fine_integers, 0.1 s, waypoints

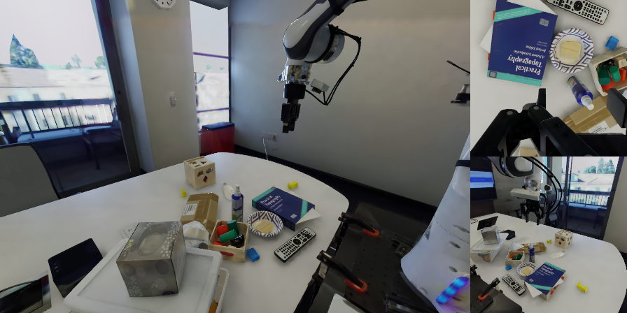R 460 -160 421, 0 8 -100, -14 99 8, 65. Camera 160 495 590, 61 -70 -37, -76 -66 0
46049,-15951,42053,-2185,31304,1298,6492

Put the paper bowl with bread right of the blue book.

50745,-15264,34861,-6982,30895,3523,3512
